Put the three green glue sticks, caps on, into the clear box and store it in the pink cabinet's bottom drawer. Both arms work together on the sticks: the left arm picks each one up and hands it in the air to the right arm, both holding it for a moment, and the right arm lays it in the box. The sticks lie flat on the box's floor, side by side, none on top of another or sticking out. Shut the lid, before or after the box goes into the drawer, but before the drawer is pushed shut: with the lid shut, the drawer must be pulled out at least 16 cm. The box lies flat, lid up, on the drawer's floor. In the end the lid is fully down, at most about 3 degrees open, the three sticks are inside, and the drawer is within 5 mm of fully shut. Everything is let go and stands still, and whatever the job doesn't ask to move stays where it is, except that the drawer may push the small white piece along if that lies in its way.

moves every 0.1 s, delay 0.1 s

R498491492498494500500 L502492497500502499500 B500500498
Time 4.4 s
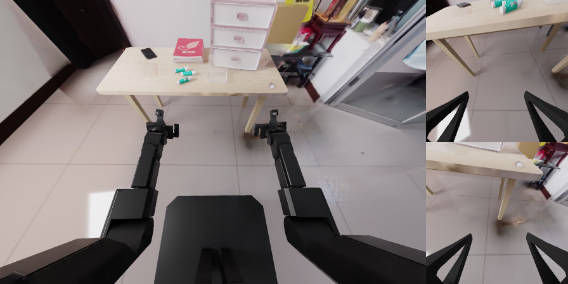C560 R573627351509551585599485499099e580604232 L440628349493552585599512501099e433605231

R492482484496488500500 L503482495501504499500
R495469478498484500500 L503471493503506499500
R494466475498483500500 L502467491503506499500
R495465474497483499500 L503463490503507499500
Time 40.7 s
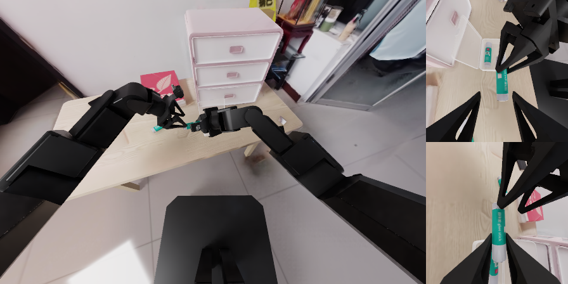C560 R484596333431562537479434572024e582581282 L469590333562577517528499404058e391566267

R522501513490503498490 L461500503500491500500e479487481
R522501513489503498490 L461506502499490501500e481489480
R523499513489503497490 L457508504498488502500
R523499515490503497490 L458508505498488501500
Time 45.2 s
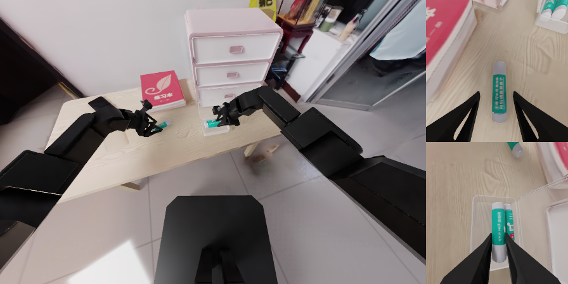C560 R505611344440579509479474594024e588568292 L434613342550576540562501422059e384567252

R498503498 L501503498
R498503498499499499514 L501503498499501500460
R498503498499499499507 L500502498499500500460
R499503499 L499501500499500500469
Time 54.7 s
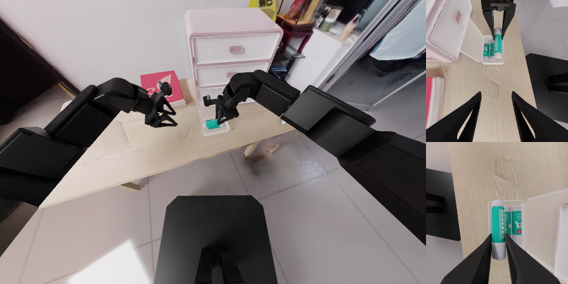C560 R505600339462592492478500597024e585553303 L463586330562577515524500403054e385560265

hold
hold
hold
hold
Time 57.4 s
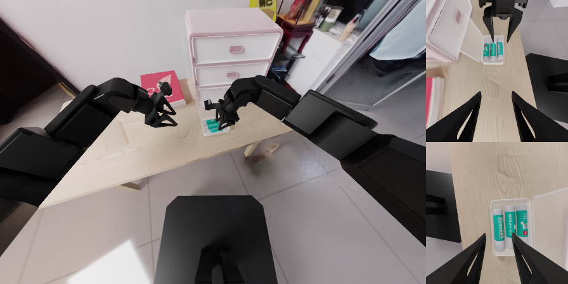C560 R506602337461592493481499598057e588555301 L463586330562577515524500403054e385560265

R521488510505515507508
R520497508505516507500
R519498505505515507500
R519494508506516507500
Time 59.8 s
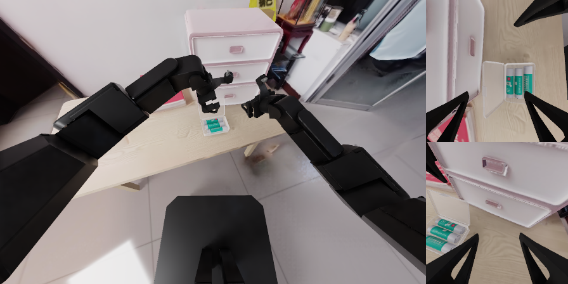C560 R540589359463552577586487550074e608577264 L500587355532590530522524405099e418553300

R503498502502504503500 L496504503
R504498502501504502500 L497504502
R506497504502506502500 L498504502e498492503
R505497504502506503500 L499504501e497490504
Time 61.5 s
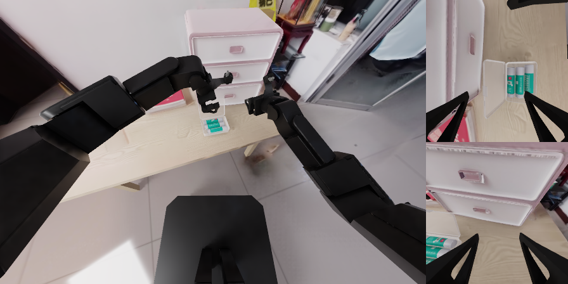C560 R544587362473545585594493534074e603582261 L499588356531590530522524405099e416548302

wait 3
L503511498
L504522496
L506526483
L508528469
L512519458
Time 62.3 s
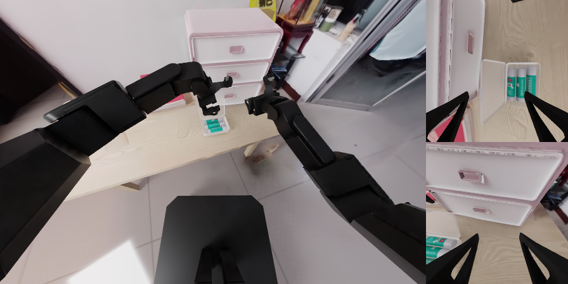C560 R544587362473545585594493534074e603582261 L500592354530590532524525406099e416550301

L514509455
L509505468
L506510469
L504514468e496510492
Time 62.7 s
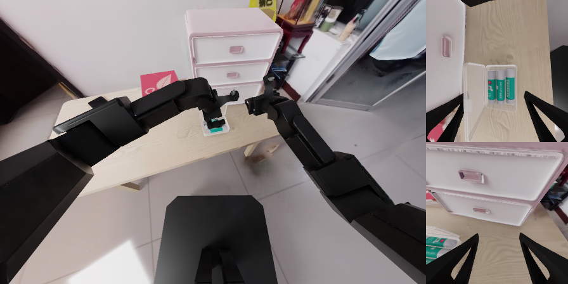C560 R544587362473545585594493534074e603582261 L505595342531590531523525406099e416557298

L507523462e497512491
L507527465
L504527475
L503527480
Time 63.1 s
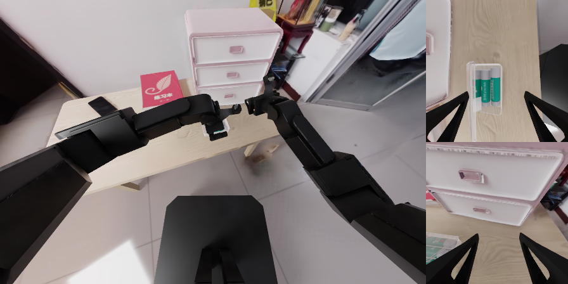C560 R544587362473545585594493534074e603582261 L507602332531590531523525406099e416560295

L501522487
L501520489
L500513493
L499509495
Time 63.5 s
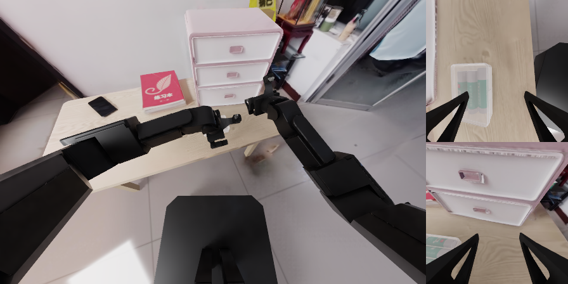C560 R544587362473545585594493534074e603582261 L508608328532590531522525406099e416564293

L498499502
L496491508
L495492517
L493495524
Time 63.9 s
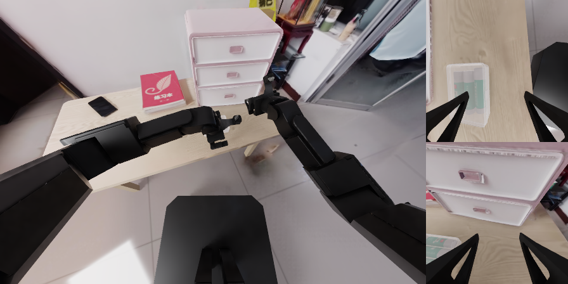C560 R544587362473545585594493534074e603582261 L508608328532590529520523405099e416563293

L492500523501497501500
L493502518e500492506
L496501513e499493505
L495500512
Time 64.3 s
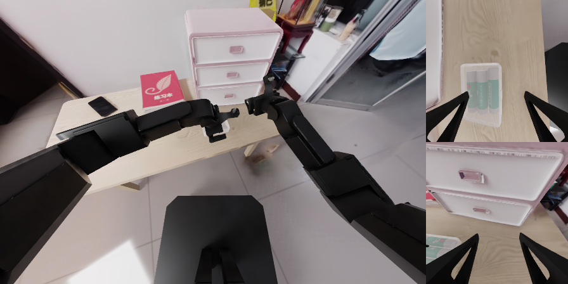C560 R544587362473545585594493534074e603582261 L506607334532590530522524405099e416560295

L495504507
L495505508
L495503510
L495503511
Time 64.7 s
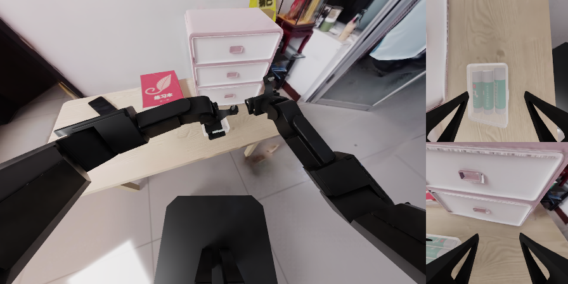C560 R544587362473545585594493534074e603582261 L505606338531590531522525406099e416558297

L496503509
L497502505
L499502502
L499501501
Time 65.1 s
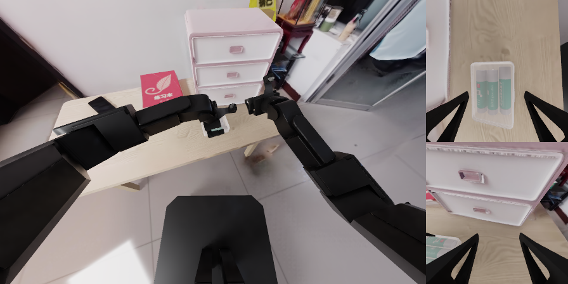C560 R544587362473545585594493534074e603582261 L504607340531590531522525406099e416557297

L499501501
L499502501
L499502501
L499501501
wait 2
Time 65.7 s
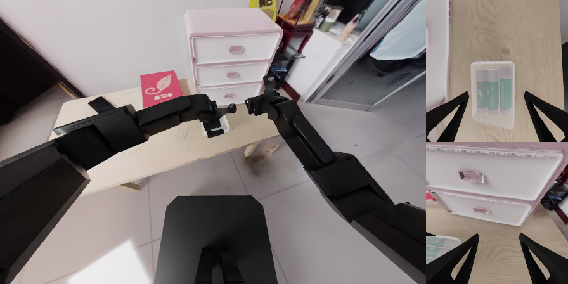C560 R544587362473545585594493534074e603582261 L504607340530590531523525406099e416557297

L499501506
L498502511
L496502515499499499500
L496501514
L498501509
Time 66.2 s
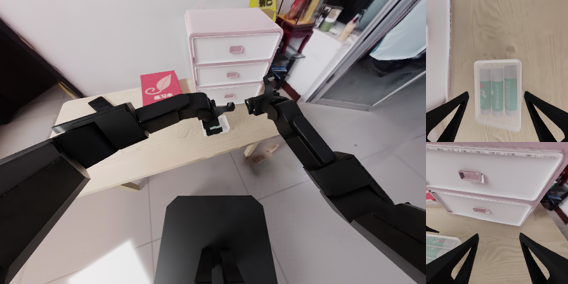C560 R544587362473545585594493534074e603582261 L503608343531590530522524405099e416556298

L500500504
L502502502496500499500
L502506501491500498500
L501508505490500497500
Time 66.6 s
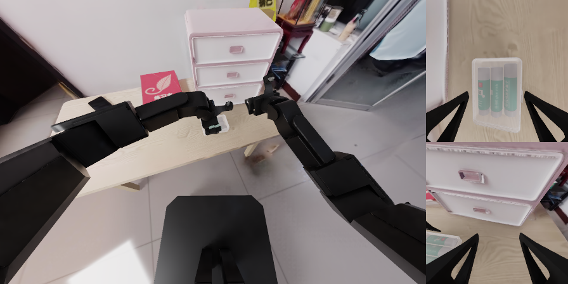C560 R544587362473545585594493534074e603582261 L502609344531591527522520405099e416556298

L502508506490499497500
L501507506490498498500
L502506505490499498500
L502503505495499498500
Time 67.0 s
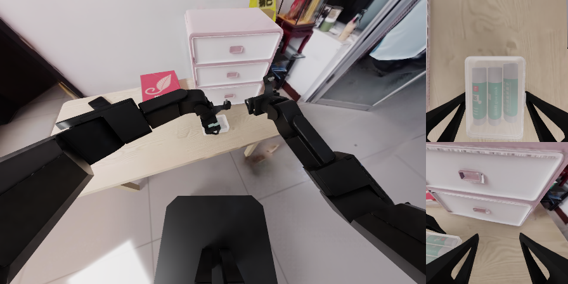C560 R544587362473545585594493534074e603582261 L502613343535593510523502403099e419555300

L501501506
L502498502
L502498501
L502498501501500500480
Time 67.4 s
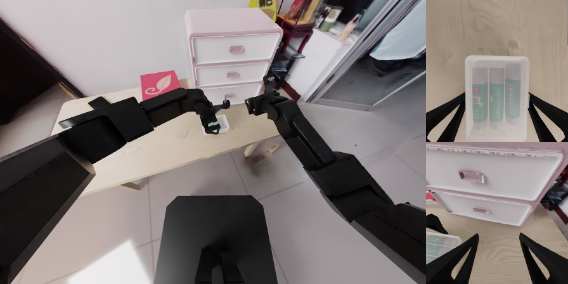C560 R544587362473545585594493534074e603582261 L502614344536593507523499403099e420555300

L502498501500500500480
L503498501500501500489
L503499501500500499490
L502499501501500499490
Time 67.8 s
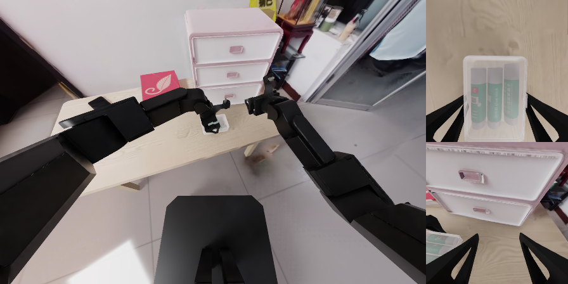C560 R544587362473545585594493534074e603582261 L502614345536593508523499403090e420555301

L501499500500500500490
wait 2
L501489500
L502480500
L501467501
L499459502
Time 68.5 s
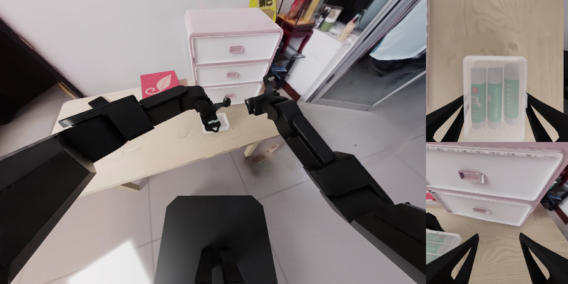C560 R544587362473545585594493534074e603582261 L502610345535594507524498403090e420554301

L498469502502502499490
L491471504
L486470503500501500490
L487470505
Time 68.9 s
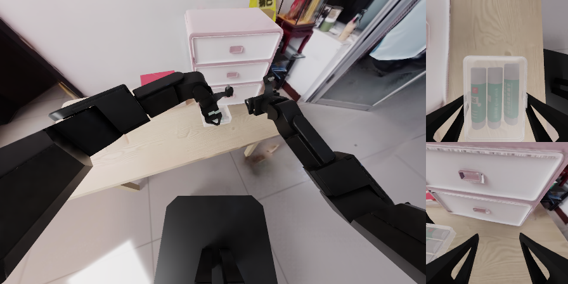C560 R544587362473545585594493534074e603583261 L502598345536593506522497403090e418549303

R492505500500503501500 L485468508503501500490
R484509500501505503500 L482469506501503500490
R476511499501504504500 L480470507e484469503
R470520500500506504500 L478470511502501501490e484465503
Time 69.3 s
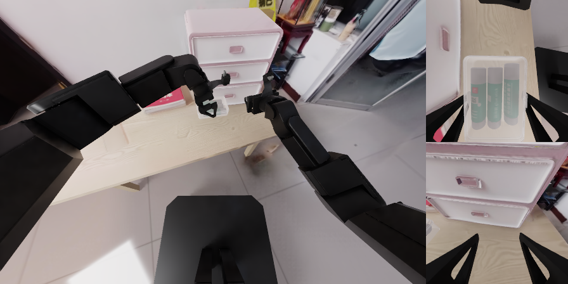C560 R542586363477541588596494528074e599585262 L498586347538592505519498402090e414543303

R469524504500508504500 L476473509502502503490
R467526505499506504500 L481482505
R471525508499503503500 L485490504499501501490
R481522511499503501500 L487493504e493479501
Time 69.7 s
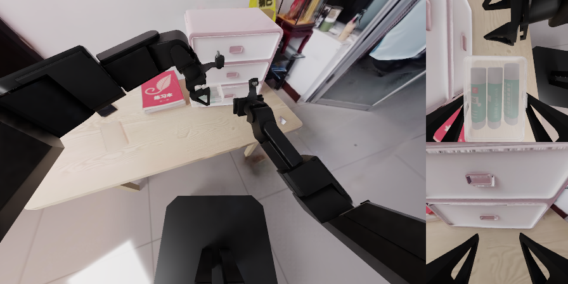C560 R531591365483537591598499519074e586591263 L493575350538592506516500401090e410532304

R487519512498503500500 L487496506e493477501
R486513512 L485497506501499504490
R489506509500501500500 L489501503
R493505508 L492502501
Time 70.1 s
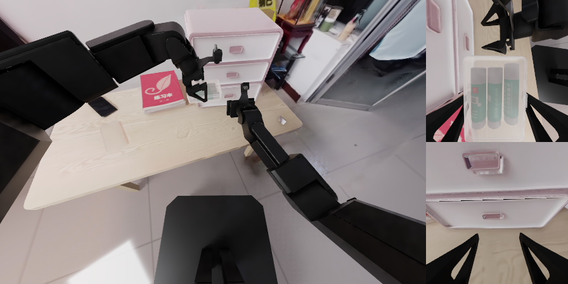C560 R527597369486538592599500515074e579593265 L491572351538592506515500401090e409526305

R494507507 L492503501e496489499
R493507508 L492503501e496487500
R493505508 L490502502
R492505507 L492503501
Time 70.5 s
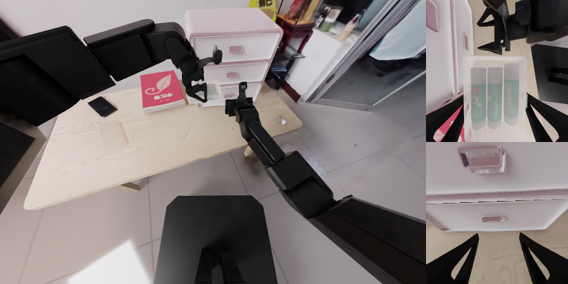C560 R526598372487537592599500514074e577592267 L490573351537593505514500401090e409524305

R493506507 L495503500
R493505506 L498502500
R494504504 L499503500e499492501
R495503502 L499501500e500492501
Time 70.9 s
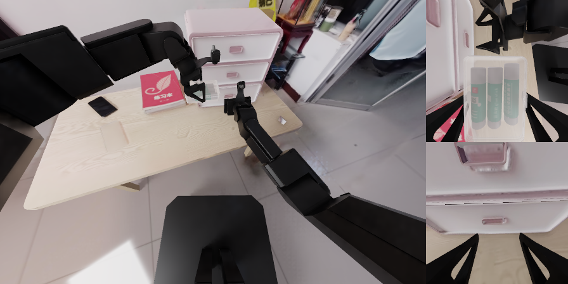C560 R525599374488537592599499514074e576592269 L489573351537593505515500401090e408523305

R496502501 L497500502
R496502501
R496502501
R496502501
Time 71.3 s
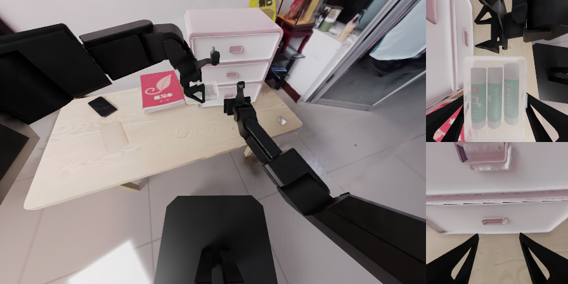C560 R525599374488537592599499514074e575592269 L489574351536593505515500401090e408522305

R496501500
R497501500
hold
hold
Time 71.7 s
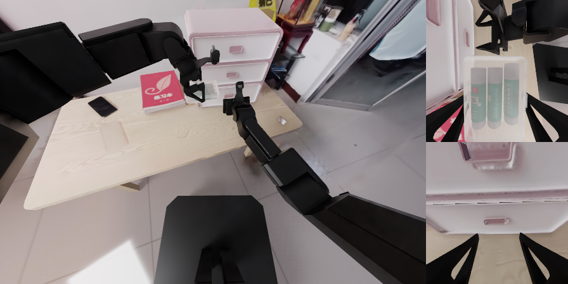C560 R524600374487538592599499514074e575592270 L489573352536593506515500401090e408521305

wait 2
R496502507
R492504514
R490504519500499501500
R491505518
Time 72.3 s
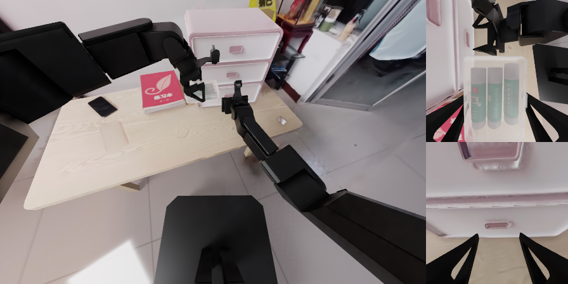C560 R521600378486537592599500515074e573591272 L489573352536593506515500401090e408521305

R498506516
R499506514
R501503509
R502502504 Le500495500
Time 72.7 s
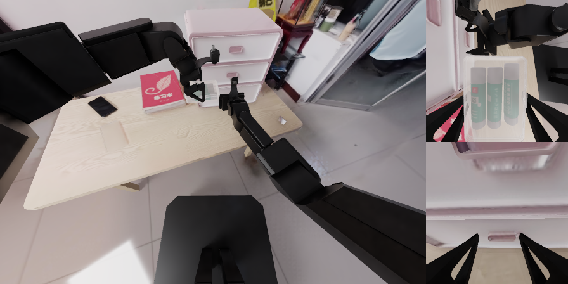C560 R519601383485537592599500516074e570589277 L489573352536593506515500401090e408521305

R503502501 Le500495500
R503502501
R503502501 L500502499
R502502501 L500502499
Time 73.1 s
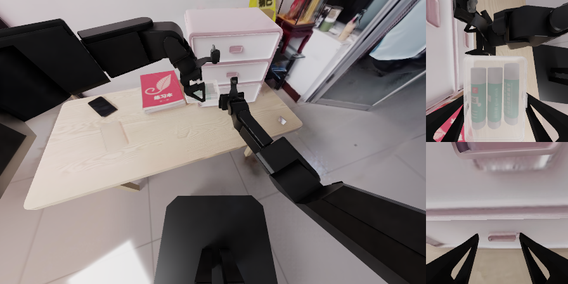C560 R519601384485537592599500516074e570588277 L489573352536593506515500401090e408520305

R501502500499500500461 L500502498
R501502500499500500461 L500502499
R501499500500500500474
R499497500501500500490
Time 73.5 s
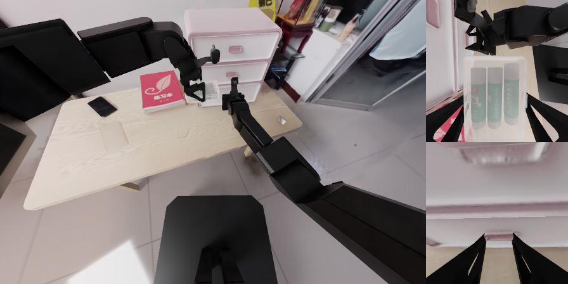C560 R519602384486538591599500515046e570588277 L489573352536593506515500401090e408520305

R499498500501500500490
R500498500500500500490
R500499500
hold
R501500491
R502500482
R504497470
R504497462
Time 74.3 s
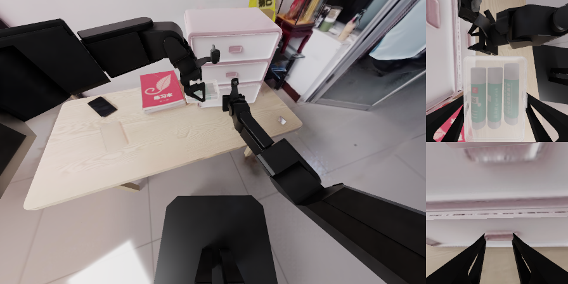C560 R520602380486539591599500515046e571589275 L489573352536593506516500401090e408520305

R502497469
R503497469
R504498465
R504496465
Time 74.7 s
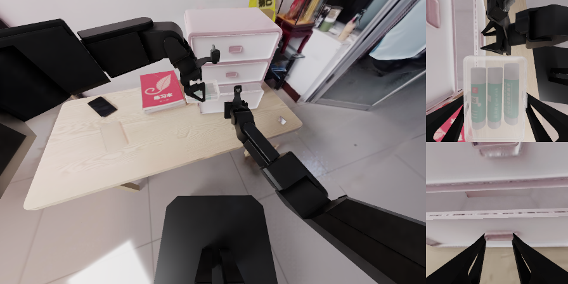C560 R522602369486539591599500515046e575593266 L489573352536593506515500401090e408520305

R504497465 L504501501
R505497463 L509502503
R504497464 L512502503
R505497464e508508468 L522504505499500499490
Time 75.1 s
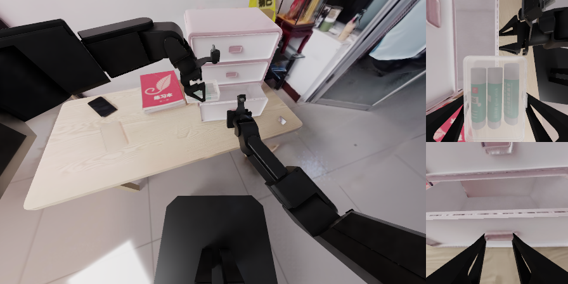C560 R524602356486539591599500515046e579597255 L489573352536593506516500401090e409520306

R505497463e508507466 L530505507
R504498469 L526504506
R504498476 L527505506
R504498480 L526506508500499500490
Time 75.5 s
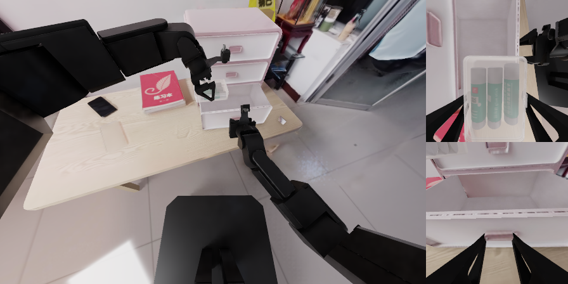C560 R525602344486539591599500515046e582599245 L498574354537593505516499401090e416521309

R503497483 L523506507
R502497490 L523505504
R501497496 L518505505
R500497497 L518505505
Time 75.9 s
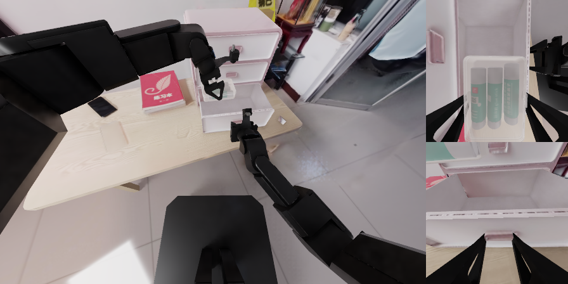C560 R526602340485539591599500516046e583599242 L505575357538593506517499401090e423521312

R500497497 L517504503
R500497497 L514504502
R500497497 L511504502
R500497497 L511504502
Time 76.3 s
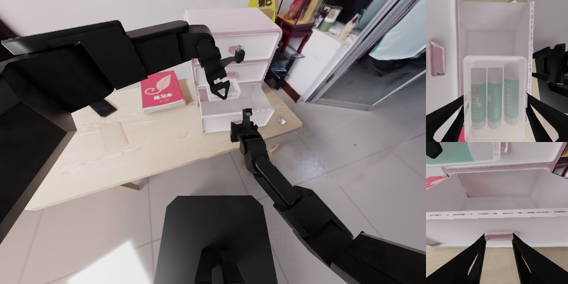C560 R526602340485539591599500516046e583599241 L509576358538593506517499401090e427522313

R500497499 L512504502500499500490
R500498500 L513503501
L511503500
L508503499
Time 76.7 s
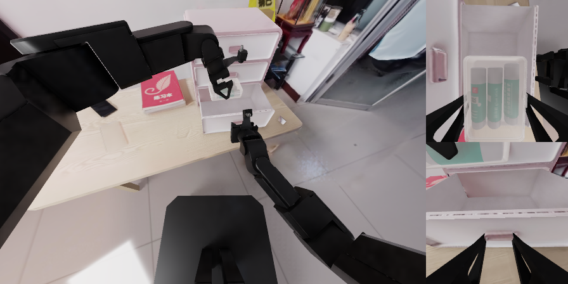C560 R526602339485539591599500516046e583599241 L512576359537593506518500402090e429522314

L506503499
L505503499
L505503499
L505503499
L505503498
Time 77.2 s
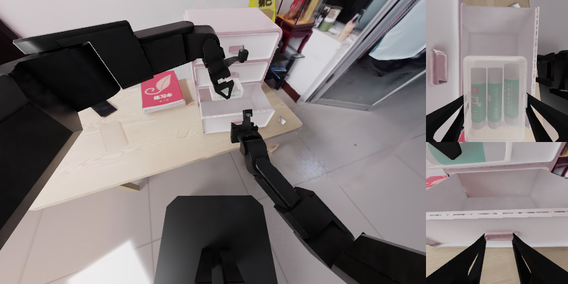C560 R526602339485539591599500516046e583599241 L512576360537593507519500402090e430522314

L504502498
L502502499
hold
hold
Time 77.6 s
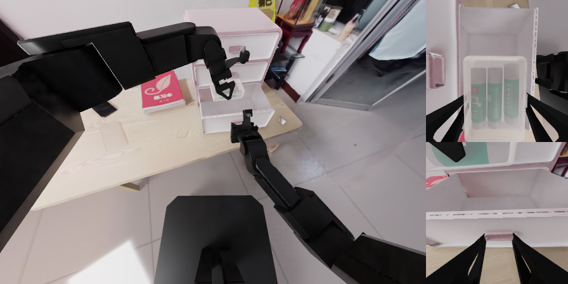C560 R526602339485539591599500516046e583599241 L514577359537593506518499402090e431523315

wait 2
L501511500500501501490
L500522500
L500534499
L498540499
L498531500
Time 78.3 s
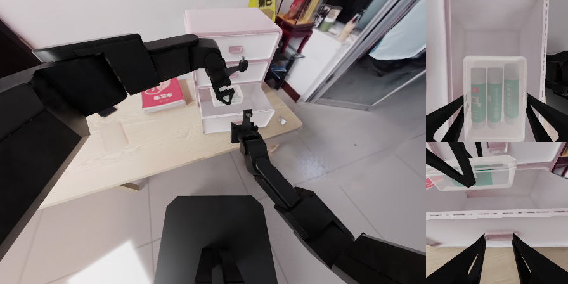C560 R526602339485539591599500516046e583599241 L514586359537593507517500401090e433526315

L498529500
L500531501
L500528500
L498530498e506519497
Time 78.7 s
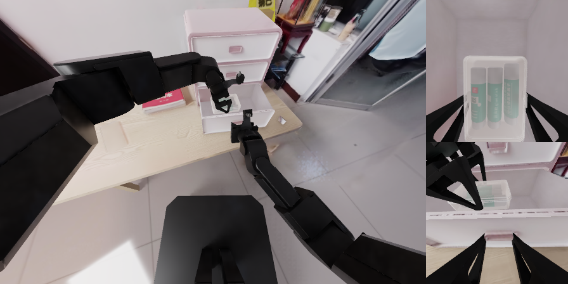C560 R526602339485539591599500516046e583599241 L514598360537593507517500402090e435532314

L499527500e506518497
L500522501
L501513502
L501508503
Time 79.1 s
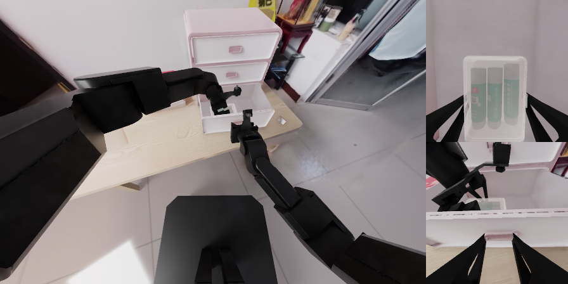C560 R526602339485539591599500516046e583599241 L513609358536593505517499401090e438538313

L500509503
L500507501
L500504499
hold
